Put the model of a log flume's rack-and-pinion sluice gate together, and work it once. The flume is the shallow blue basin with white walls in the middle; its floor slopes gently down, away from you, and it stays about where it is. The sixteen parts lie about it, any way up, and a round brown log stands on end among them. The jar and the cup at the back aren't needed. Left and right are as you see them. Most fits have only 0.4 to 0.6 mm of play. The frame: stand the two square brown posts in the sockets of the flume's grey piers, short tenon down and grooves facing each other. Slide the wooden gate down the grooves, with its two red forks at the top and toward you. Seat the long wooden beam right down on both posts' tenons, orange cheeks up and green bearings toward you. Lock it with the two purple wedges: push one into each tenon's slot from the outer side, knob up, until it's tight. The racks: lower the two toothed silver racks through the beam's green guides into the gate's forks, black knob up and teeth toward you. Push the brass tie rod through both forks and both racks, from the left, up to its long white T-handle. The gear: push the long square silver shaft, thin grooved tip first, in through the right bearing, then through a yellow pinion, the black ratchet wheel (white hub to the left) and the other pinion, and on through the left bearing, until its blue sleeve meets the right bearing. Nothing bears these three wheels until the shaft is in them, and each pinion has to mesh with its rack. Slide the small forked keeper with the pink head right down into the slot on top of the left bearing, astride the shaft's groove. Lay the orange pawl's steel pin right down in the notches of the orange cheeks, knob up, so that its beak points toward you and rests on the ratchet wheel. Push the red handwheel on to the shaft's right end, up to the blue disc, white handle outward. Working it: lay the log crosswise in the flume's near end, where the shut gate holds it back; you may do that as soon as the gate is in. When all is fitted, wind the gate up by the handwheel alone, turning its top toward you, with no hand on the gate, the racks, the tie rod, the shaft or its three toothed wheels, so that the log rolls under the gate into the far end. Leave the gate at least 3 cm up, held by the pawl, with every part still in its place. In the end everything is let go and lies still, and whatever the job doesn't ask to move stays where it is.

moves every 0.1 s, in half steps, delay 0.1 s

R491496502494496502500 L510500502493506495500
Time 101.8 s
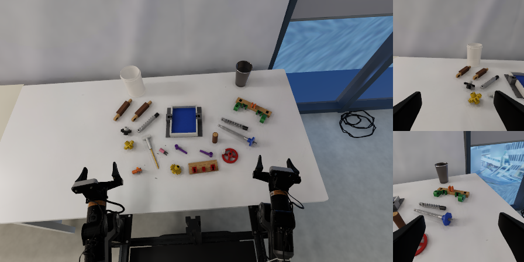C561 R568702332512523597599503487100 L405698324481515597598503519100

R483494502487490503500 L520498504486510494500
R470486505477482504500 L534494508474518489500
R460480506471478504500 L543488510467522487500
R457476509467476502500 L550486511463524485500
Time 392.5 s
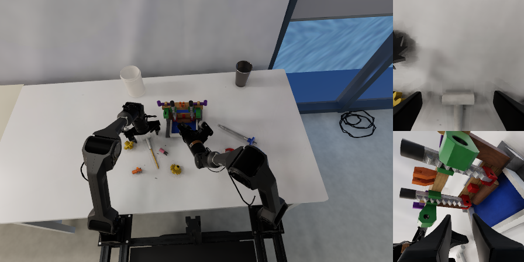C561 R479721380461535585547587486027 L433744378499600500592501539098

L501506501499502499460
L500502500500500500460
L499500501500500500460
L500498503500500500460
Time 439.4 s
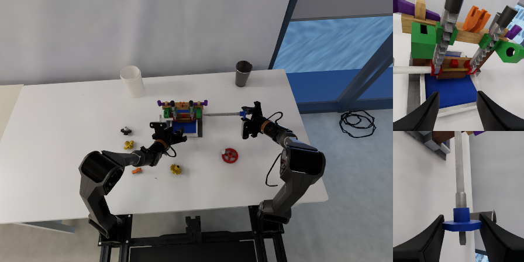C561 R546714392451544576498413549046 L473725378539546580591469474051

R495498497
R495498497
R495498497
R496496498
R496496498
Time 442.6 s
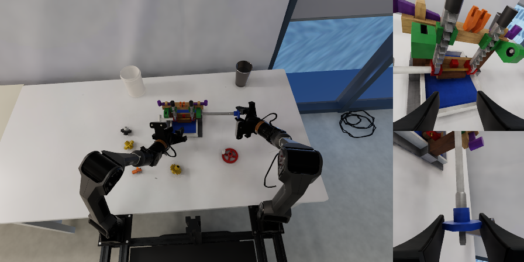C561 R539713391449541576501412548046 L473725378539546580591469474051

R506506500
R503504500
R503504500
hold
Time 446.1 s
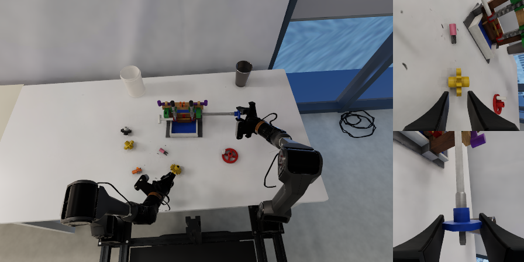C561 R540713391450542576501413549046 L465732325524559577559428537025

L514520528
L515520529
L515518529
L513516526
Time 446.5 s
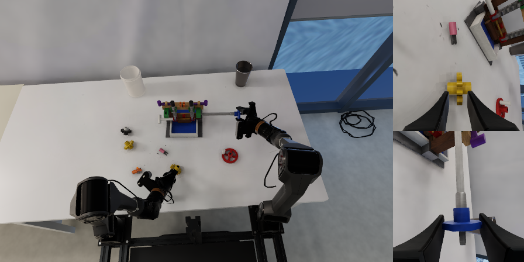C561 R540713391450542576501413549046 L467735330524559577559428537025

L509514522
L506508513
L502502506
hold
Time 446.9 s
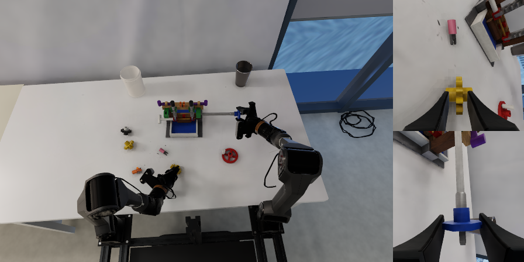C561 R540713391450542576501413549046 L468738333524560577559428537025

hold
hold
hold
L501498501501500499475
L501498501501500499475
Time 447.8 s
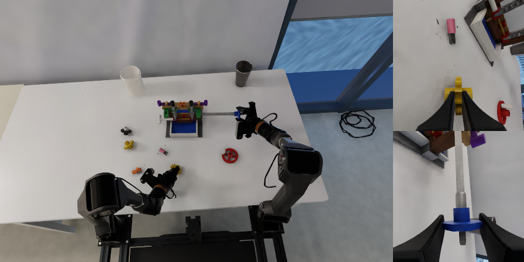C561 R540713391450542576501413549046 L469738333525559577558428537009

L499484499
L499470499
L499456499
L503450497
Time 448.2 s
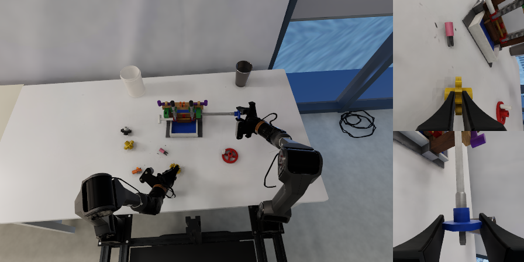C561 R540713391450542576501413549046 L468735333524559577559428537009

L503456497
L504462496
L504476496
L504486496
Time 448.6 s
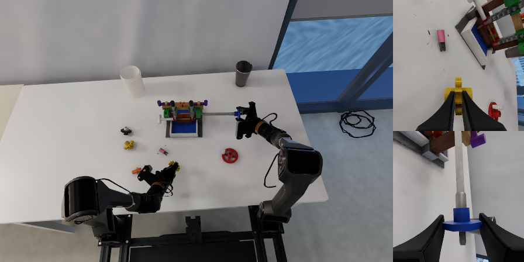C561 R540713391450542576501413549046 L468729333523559577559428537009

L506492495
L506494495
L507494496
L506494498
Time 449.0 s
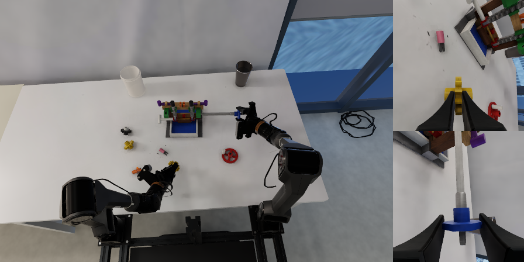C561 R540713391450542576501413549046 L468729333523559577559428537009

L506494498
L503496497
hold
hold
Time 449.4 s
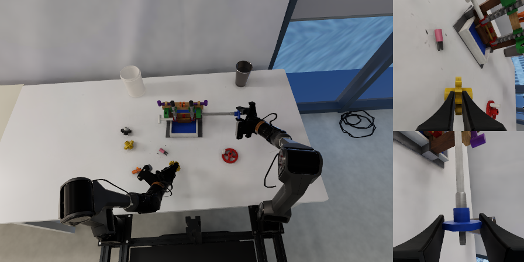C561 R540713391450542576501413549046 L468728333524559577559428537009

hold
L499482501
L499462501
L545446500499514493492
L589438498500528484492
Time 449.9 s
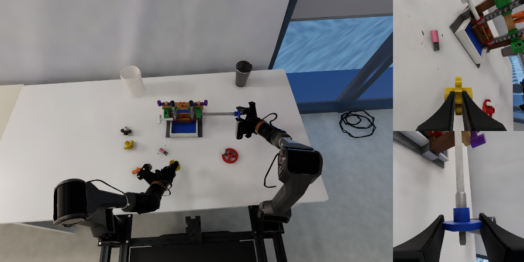C561 R540713391450542576501413549046 L470723333526559577558427536009

L630440489498544480492
L645442483499554477492
L652450472498564483492
L652460464496568490492
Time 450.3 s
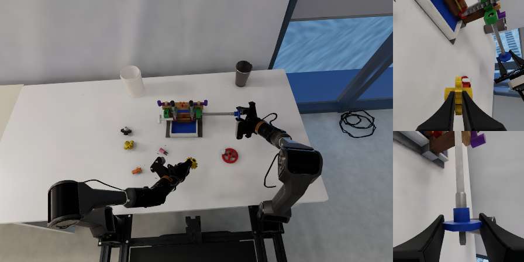C561 R540713391450542576501413549046 L493712331554554565556420521009

L630486459495568507492
L610504461495566518492
L569526479498558534492
L540542497500548545492
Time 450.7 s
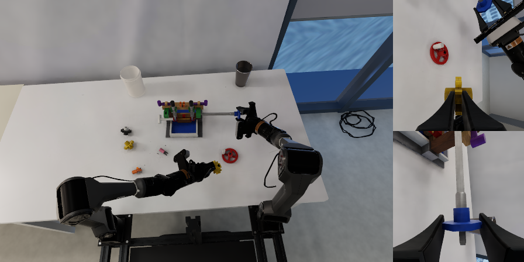C561 R540713391450542576501413549046 L511709325570557542562422502009

L506550522504534553492
L488544532506516546492
L468546555514508552492
L448538589522500558492
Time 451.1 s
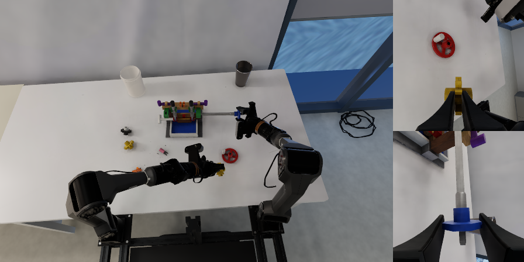C561 R540713391450542576501413549046 L514714327562573530578439487009

L431534618527492564492
L417514641535482563492
L410500649539474559492
L410478649542470551492
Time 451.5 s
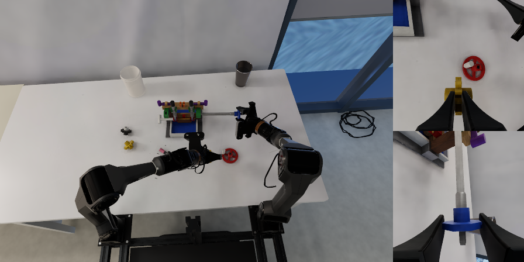C561 R540713391450542576501413549046 L503717348531583547595474482009

L412464648544466547492
L421456643542468538492
L430452638538472531492
L453470606524482518492
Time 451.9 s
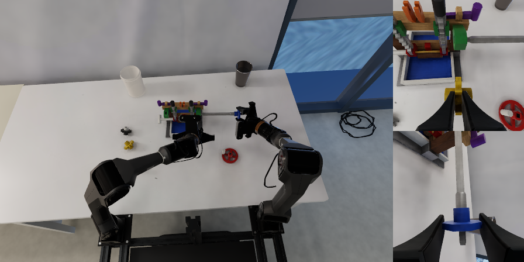C561 R540713391450542576501413549046 L493711368508575566600497492009

L471488579512490511492
L486502542504494504492
L492508521
L492508509
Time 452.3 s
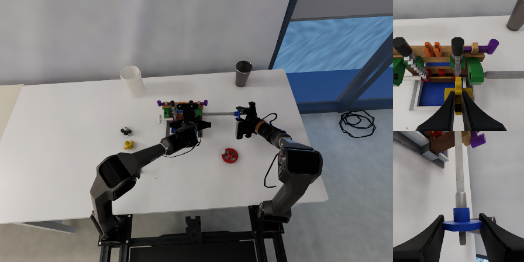C561 R540713391450542576501413549046 L489707379501569572600501498009

L495508507
L495508507
L494506505
L496504504
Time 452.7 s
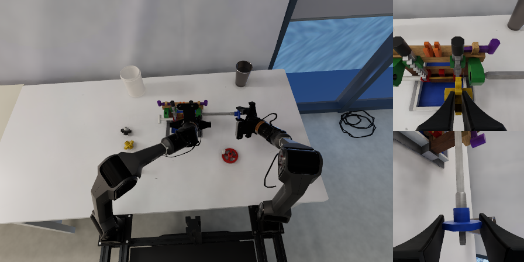C561 R540713391450542576501413549046 L489708380500569572600502498009

L497500503
hold
hold
hold
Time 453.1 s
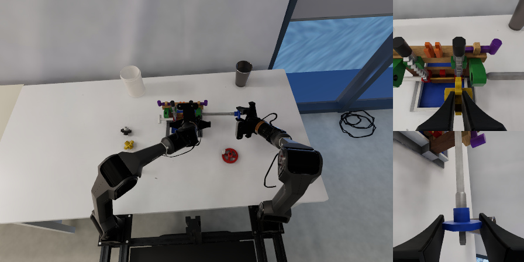C561 R540713391450542576501413549046 L489708380500569572600502498009

L500500506
R500502500500498503490 L498500513
L499500517
L500498518500498500492
L505500517
L509500513
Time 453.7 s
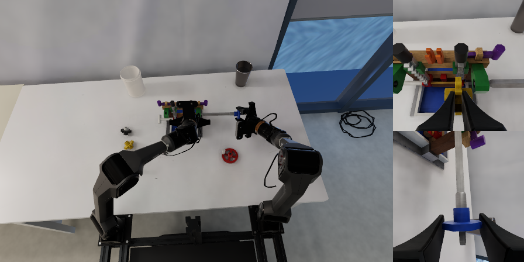C561 R540713391450541576501413548046 L489708384499568573600502499009

L507502507
L505502506
L504500507
L504500510
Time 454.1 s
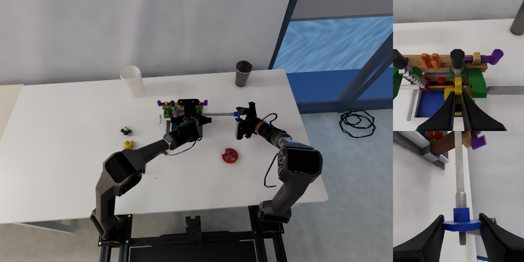C561 R540714391449541576501413549046 L489708385498568573600503499009

L502500511
L502502506
hold
hold
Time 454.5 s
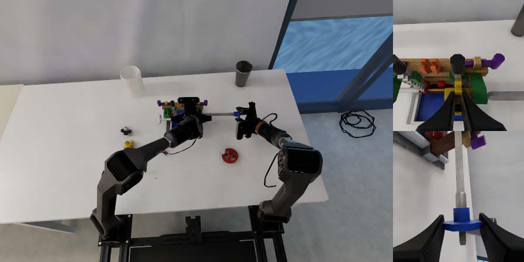C561 R540714391449541576501413549046 L489708387498569573600503500009

hold
hold
L501502499
hold
hold
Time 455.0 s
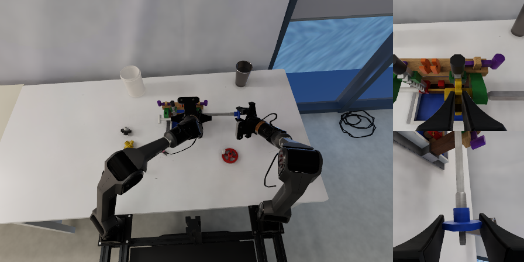C561 R540714391449541576501413549046 L489708387498569572600503500009

L501502499499502499492
R494500500 L503502497
R490500501
R486500499 L503502497
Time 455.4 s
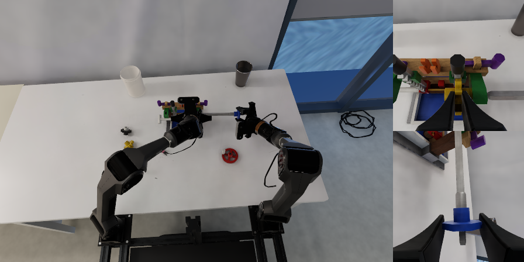C561 R539714391449541576501413549046 L489708387498569572600503500009

R484498500
R484498500
R482498500
R486498499
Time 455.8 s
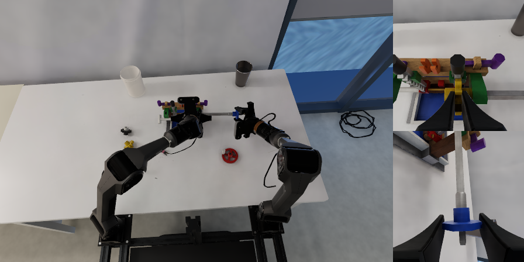C561 R537714391449541575502413549046 L489708387498569572600503500009

R492498500
hold
hold
hold
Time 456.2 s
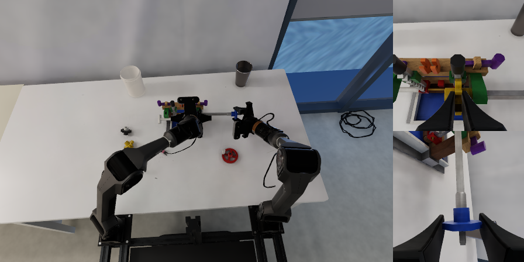C561 R536714391449541575502413549046 L489708387499569572600502500009

hold
hold
hold
hold
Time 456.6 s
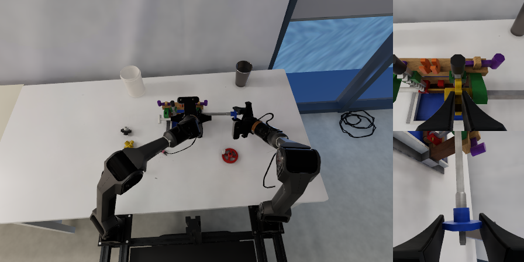C561 R536713391449541575501413549046 L489708387499569572600502500009

hold
hold
hold
R492502500
R483502499499500501490 L500500500
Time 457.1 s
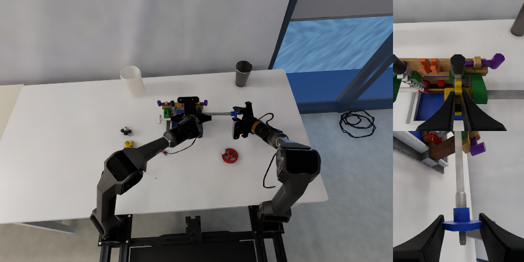C561 R536713391449541576501413549046 L489708387499569572600502500009

R486502499
R489500499 L501498499499500499492
R489500499
R486500499 L501500499
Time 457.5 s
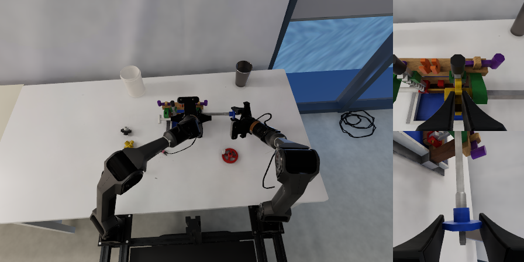C561 R534713391449542575502413549046 L489708387499569572600502499009

R486500499 L503498500500500497492
R484500500
R484500500
R484500500
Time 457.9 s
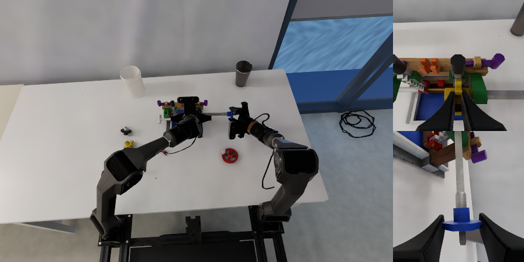C561 R532713391449542576502413549046 L489708387499569572600502500009

R487500501
R489498499
R490498498
R490498498 L504500499
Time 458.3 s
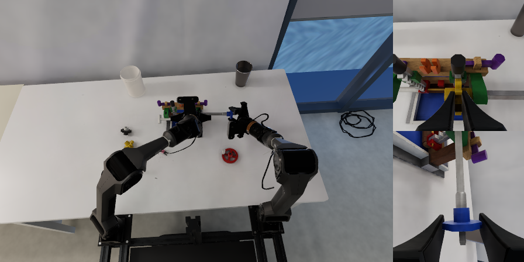C561 R532713391450542576502413549046 L489708387499570572600501500009

R489500499
R490500498
R492500500
R492500500
R492500500
R492500500
R493498498
R494498500
R496498501
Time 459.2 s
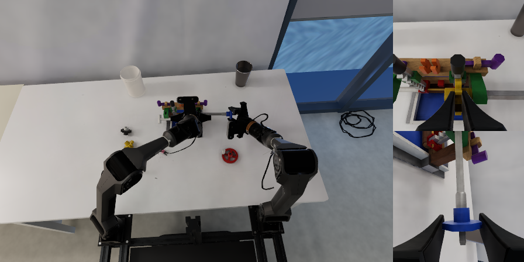C561 R531714391450542576502413549046 L489708387499570572600501500009

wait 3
L501500499500500500514
L501500499500500500510
L501500499500500500507
R506500500 L493500504
R506500500 L494500502
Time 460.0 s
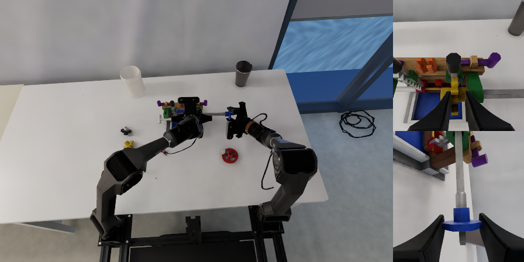C561 R530713391449542575502413549046 L490708387500570572600501499019

R506500500 L494500502
R506500500 L492488488
R506500500 L492474475
R506500500 L492460464
L494442460
L460438474494496508500
L424440487488494516500
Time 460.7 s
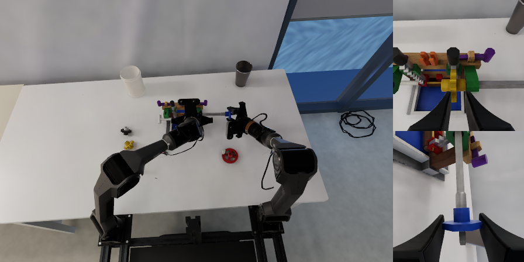C561 R530713391449542575501413549046 L491704382501570571600501498019

L383460510480494523504
L357476526474494525500
L348490531470498524515
L353496527469502522513
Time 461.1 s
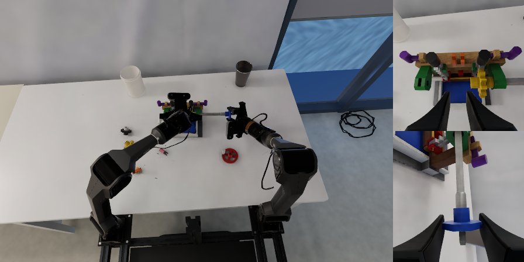C561 R530713391449541575501413549046 L476701382492578562599511499025

L356502518469506517519
L358508511467510514514
L359516507468514507520
L361524500469516504514
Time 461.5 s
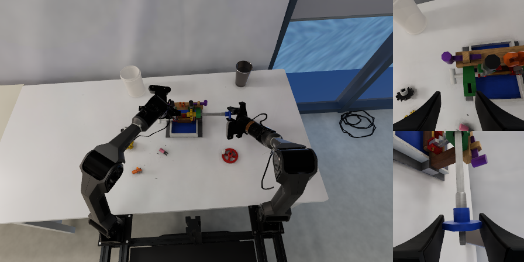C561 R530713391449541575502413549046 L451704387488588545598518491054

L364532492470518500511
L369538488473518494506
L373546484478518490500
L379550484484516488500
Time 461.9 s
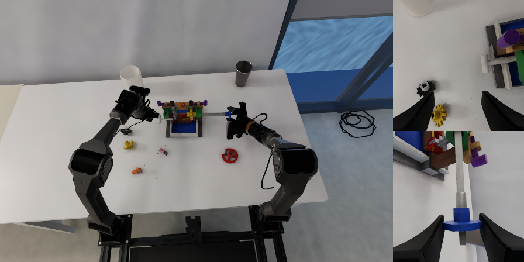C561 R530713391449541575502413549046 L430712385494595530597513480065

L383552483491516487500
L385556482495514486500
L406566487498510489500
L427576496499506490500
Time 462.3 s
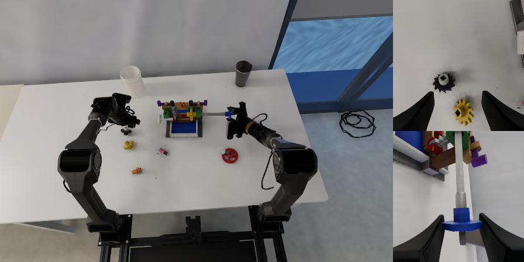C561 R530713391449541575502413549046 L414720383503597526596504473065

L459566502500504494500
L483552505
L493526504
L493510501
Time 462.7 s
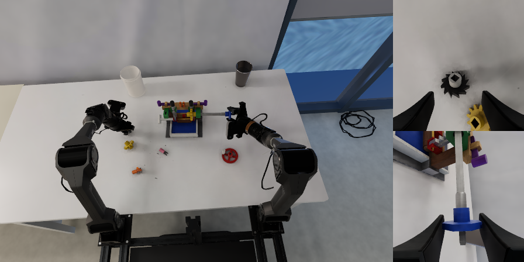C561 R530713391449541575502413549046 L408731383507596526596501471065

L493502498
L493500495
L493500495
L493500495
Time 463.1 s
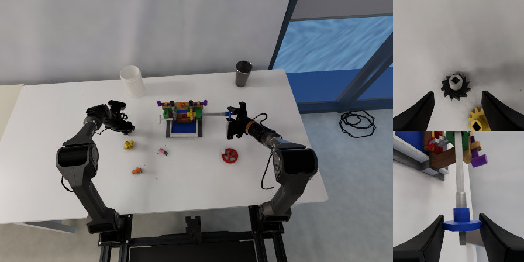C561 R530713391449541575502413549046 L408732384507596526596501471065

L493500495
L495500497
L497500497
hold
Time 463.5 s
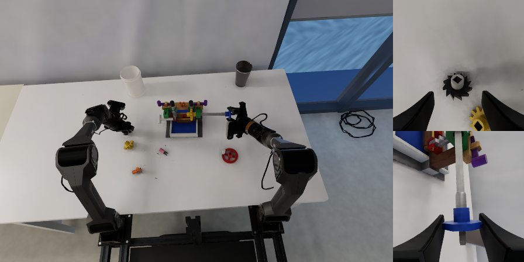C561 R530713391449541575502413549046 L407732384507596526596501471065

hold
hold
hold
hold
hold
